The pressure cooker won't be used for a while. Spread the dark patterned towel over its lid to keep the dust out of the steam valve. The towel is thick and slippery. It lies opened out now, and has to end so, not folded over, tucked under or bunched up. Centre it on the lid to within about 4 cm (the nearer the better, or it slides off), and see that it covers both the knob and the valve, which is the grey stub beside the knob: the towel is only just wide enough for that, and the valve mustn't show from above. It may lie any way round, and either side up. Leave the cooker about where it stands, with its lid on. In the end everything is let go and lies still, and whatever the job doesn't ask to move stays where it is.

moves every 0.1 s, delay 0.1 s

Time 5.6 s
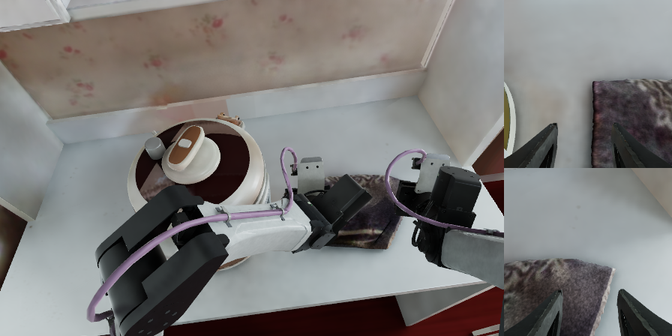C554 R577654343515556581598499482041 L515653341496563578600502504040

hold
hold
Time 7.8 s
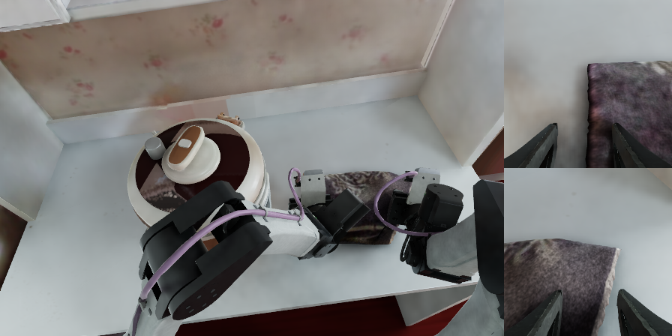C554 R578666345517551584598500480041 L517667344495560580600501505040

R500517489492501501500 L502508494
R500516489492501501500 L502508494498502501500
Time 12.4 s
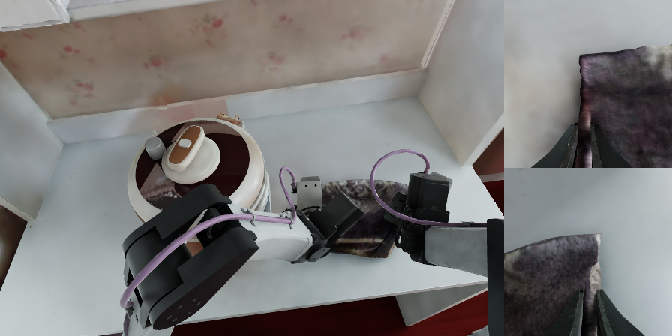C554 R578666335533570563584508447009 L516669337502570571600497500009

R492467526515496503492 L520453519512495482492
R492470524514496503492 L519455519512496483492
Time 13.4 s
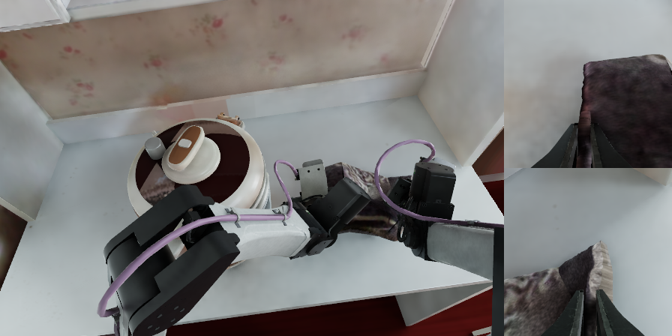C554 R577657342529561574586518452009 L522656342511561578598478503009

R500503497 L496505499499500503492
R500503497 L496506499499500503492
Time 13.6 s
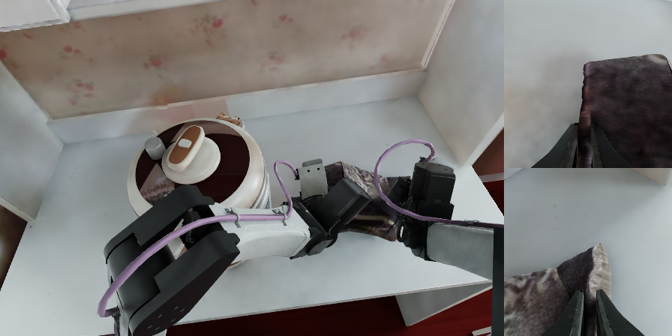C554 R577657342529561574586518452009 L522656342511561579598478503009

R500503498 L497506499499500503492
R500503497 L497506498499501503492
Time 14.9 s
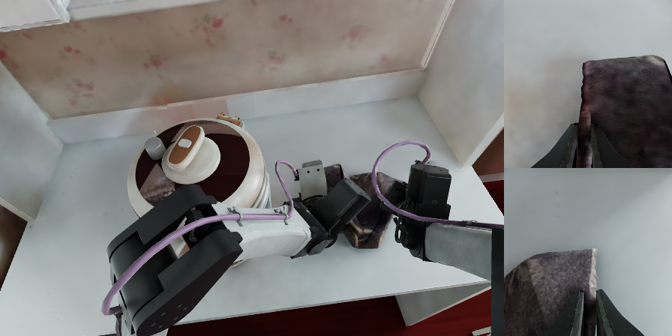C554 R574660341526565572586518453009 L522657342509562578598481503009

R508493503503503498492
R507493504503502498492
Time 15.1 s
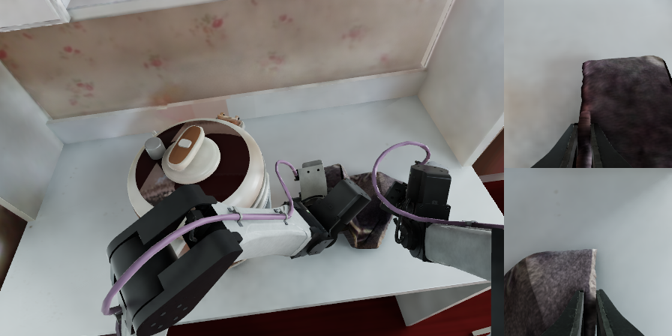C554 R574660341526565572586518453009 L522657342509562578598481503009

R506493504503502498492
R505494504503501498492
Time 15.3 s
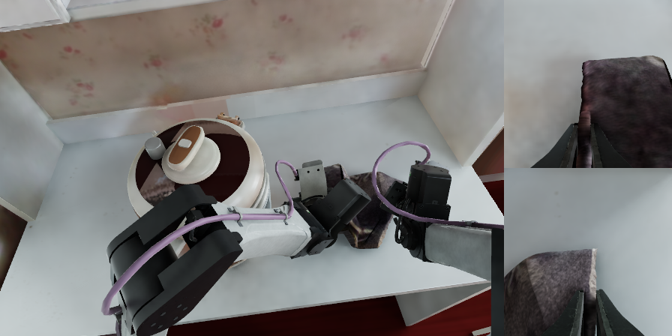C554 R575659341526564572586518453009 L522657342509562578598481503009

R504495503
R503497502
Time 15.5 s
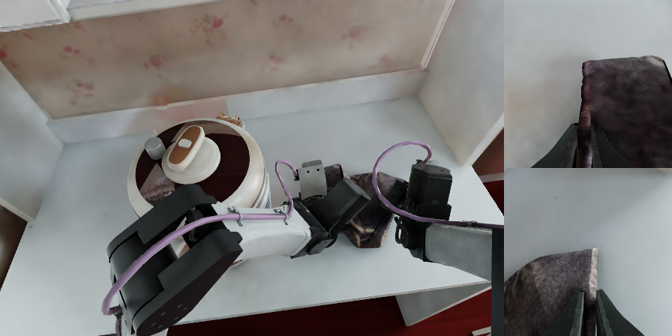C554 R575658342527563573586518452009 L521657342509562578598481503009

R502498501
hold
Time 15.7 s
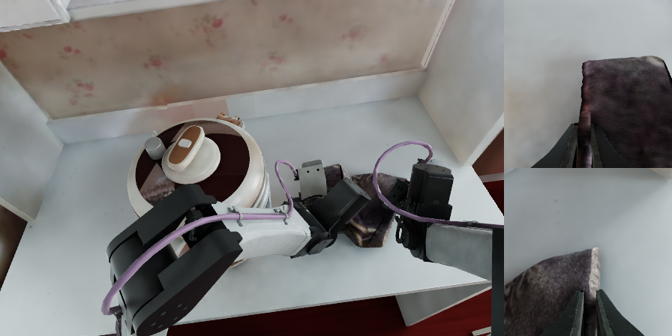C554 R576658342528562573586518452009 L522657342510562578598481503009

hold
hold
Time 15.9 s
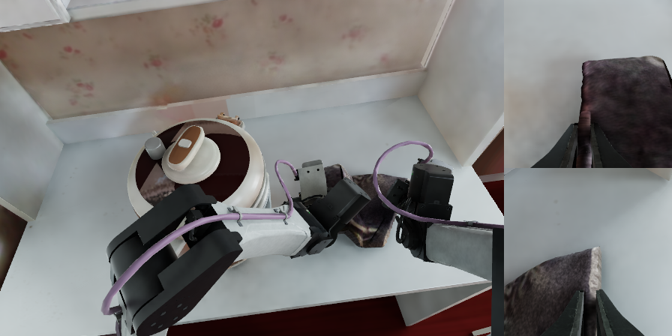C554 R576658342528562573586518452009 L522657342510562578598481503009

hold
hold
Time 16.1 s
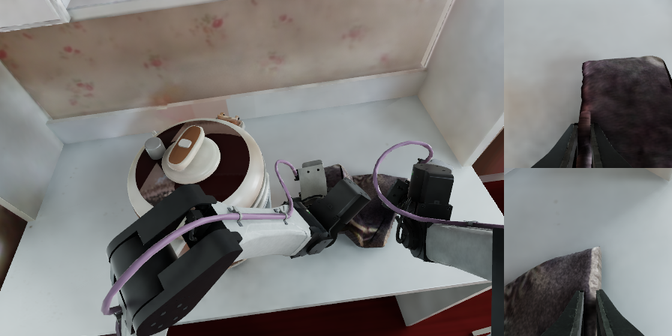C554 R576658342528562573586518452009 L522657342510562578598481503009

hold
R499488500 L499488498
R499477500 L499476497
R499460499 L499458496
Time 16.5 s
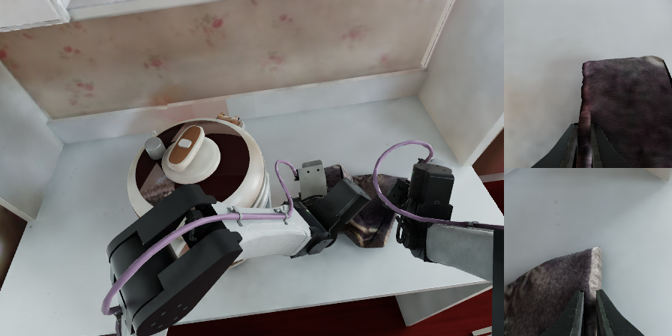C554 R576657341528562574586518453009 L521657342509563577598482503009

R498449500 L500440497
R496442497 L499426497
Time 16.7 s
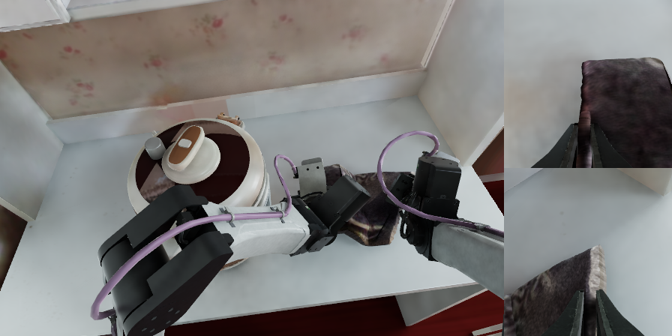C554 R576646342528559576586519453009 L521650342509563577598482503009

R493440494496500501493 L495423494
R490442492494500502493 L489427490
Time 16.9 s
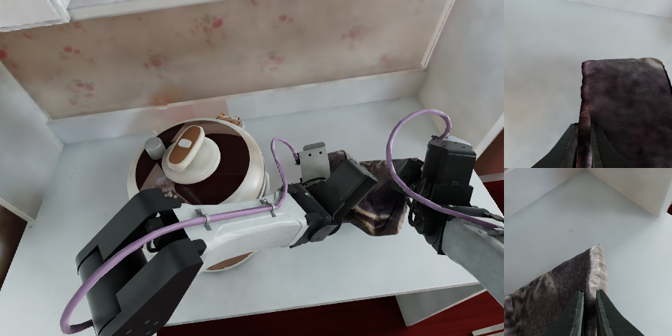C554 R576637343528557577586519454009 L522640342511561579598479503009

R487444490493501502493 L484432488498499504492
R483448489492500503493 L478435486497498506492
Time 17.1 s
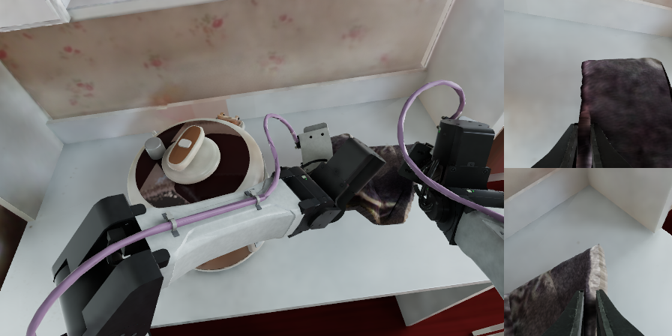C554 R575625343528557577587519454009 L522627342512560579597477502009

R481450488493500504493 L474436485497498507492
R476452488493499505493 L466437483497496507492
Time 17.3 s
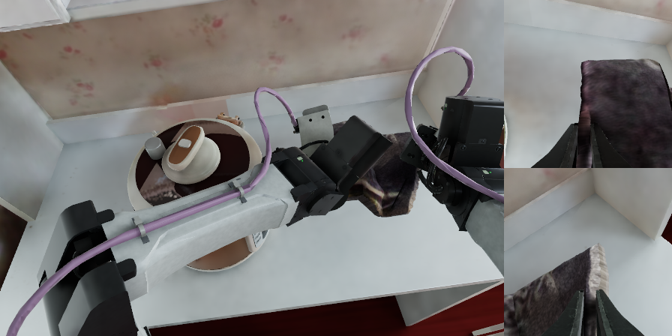C554 R572615343527558577587519455009 L520616341512560579597477503009

R472454489494499506493 L460437483498495508492
R463458490494498506493 L451442482498494509492
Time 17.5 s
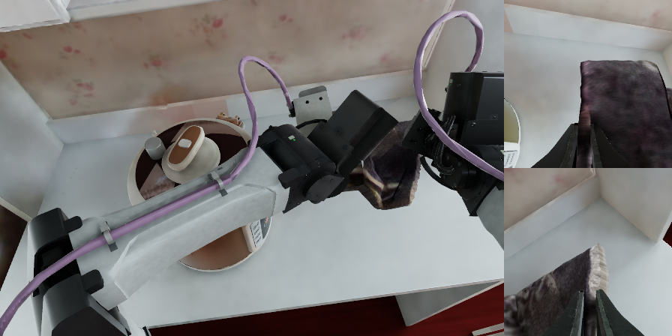C554 R568605343524558577588520457009 L517605340510560579598479503009

R458465490494498507493 L444445482498493509492
R458480492492499506493 L443457483498493509492
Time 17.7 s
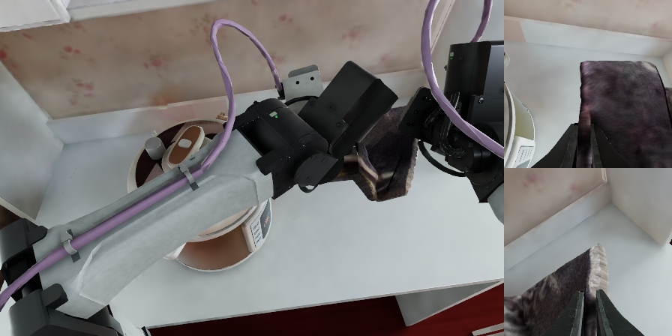C554 R560592342519557580589524461009 L510593338507561579598481506009

R462490493492500506493 L445464485498494509492
R466495493492501505493 L449471486498495508492
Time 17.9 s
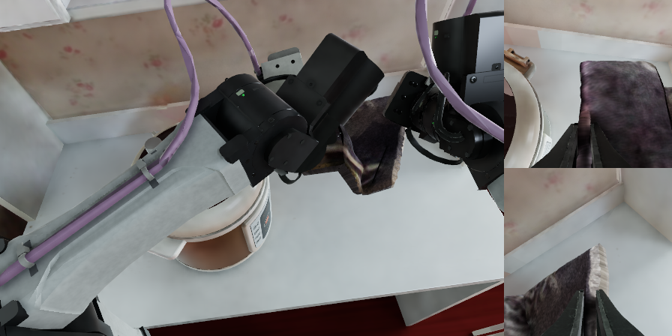C554 R552588342515559579589526464009 L502587336503561579598483509009

R479499495493502504493 L463480489499496507492
R477496496495502503493 L463481490500497506492
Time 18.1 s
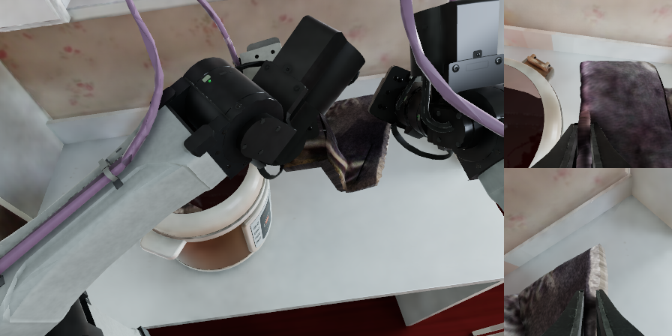C554 R548587342513561578589527464009 L498584336501562578598485511009

R472495496496502503493 L461480490500497506492
R463492498496501503493 L454476491501496506492
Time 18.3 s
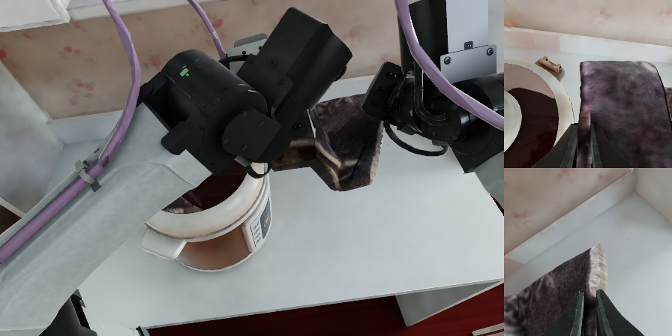C554 R544585341512562578589528464009 L492582334497563578599489513009

R472496498497501503493 L464478491501497504492
R474498498496503502493 L463480491501498503492
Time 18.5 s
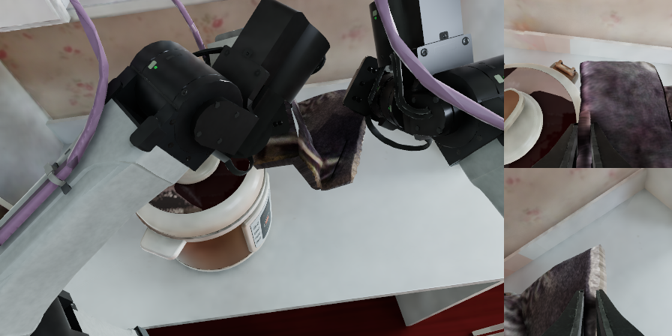C554 R538583342509562578589529466009 L487579334495563578598490514009

R471500497496503502493 L461484492500498504492
R462497499497502502493 L455485492500498504492
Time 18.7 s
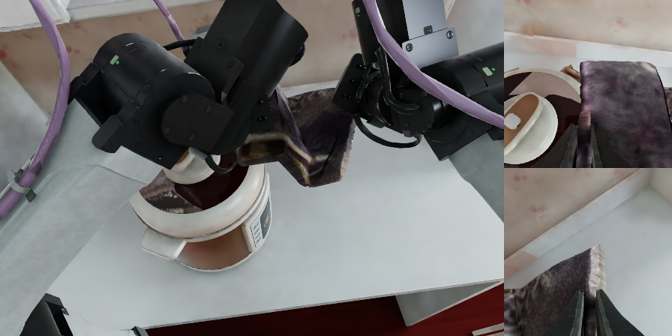C554 R532581342509562578589530466009 L480576333493562578598491516009

R471501498497502501493 L466488492
R473503497496503500493 L467491493
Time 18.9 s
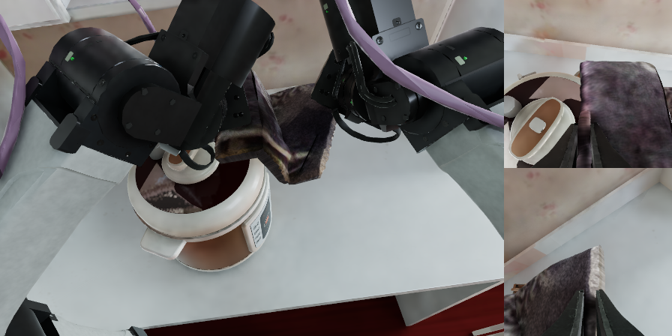C554 R525580342505562578589532468009 L473572333491561579598491518009

R471502497497504500493 L466496494499502503492
R462500498497503500493 L460498496498501503492
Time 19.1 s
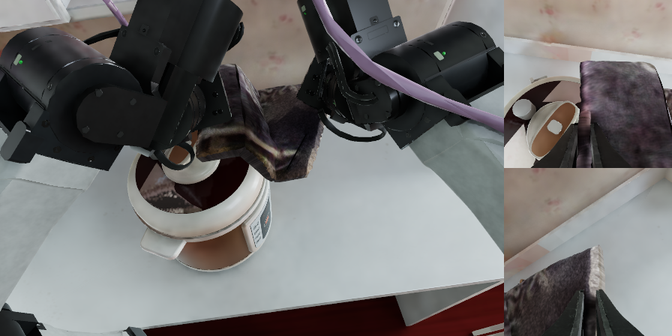C554 R522580342506563577589532468009 L469572332490561578598492519009

R472503498497503499493 L473496496
R474505497497504498493 L474495497500503500492
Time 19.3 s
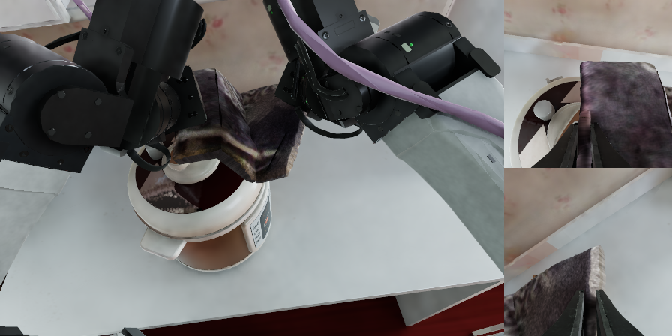C554 R513578342503563578589533469009 L460571331487562577598494521009

R473505496497505498493 L472498499500504500492
R468503498498505498493 L467498500500503500492
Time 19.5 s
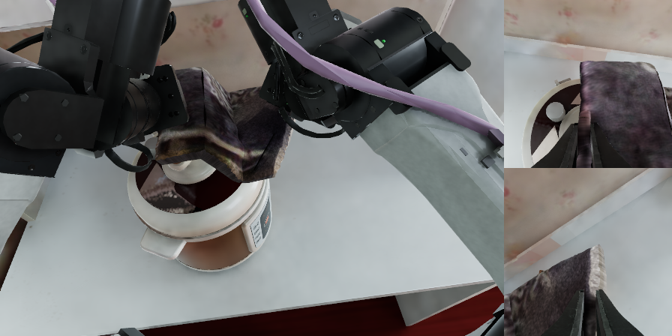C554 R509578342504563577589533468009 L454571331487563577598495521009

R462507498498504498493 L467497500501505499492
R463512498497505497493 L468497502502506499492
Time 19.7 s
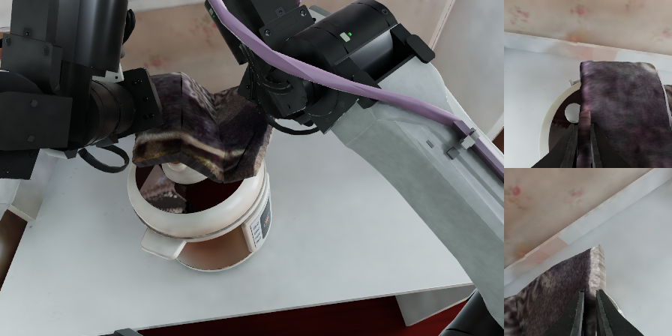C554 R501577342503563578589534469009 L447571330486563576597495523009

R473512498497505496493 L477500503502506499492
R479521498497506496493 L484509506502508498492
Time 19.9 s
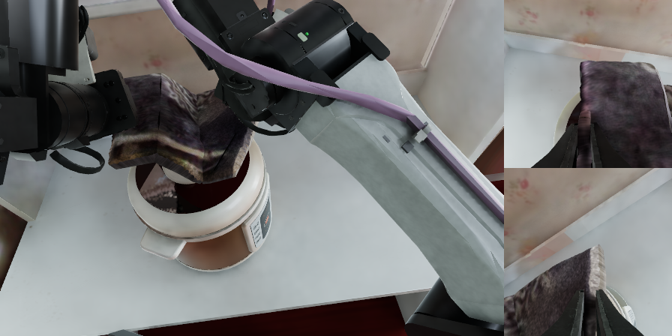C554 R495577342502563578589534469009 L441571330485564575597495524009

R484529497497508496493 L488518508503510496492
R493535496498510497493 L490526510504511493492
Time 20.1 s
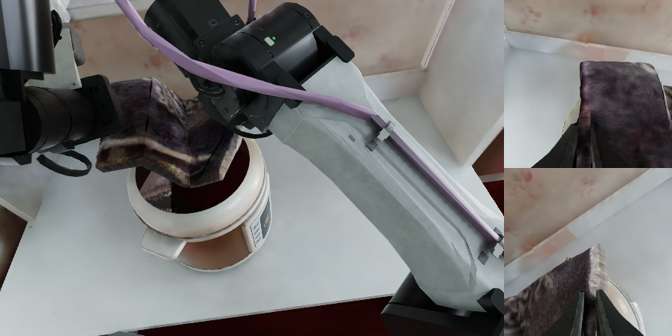C554 R491579342503564577588534468009 L437574330486565575597494523009

R499542495498511496493 L498526513506513490492
R506542494499512497493 L506522516508515487492
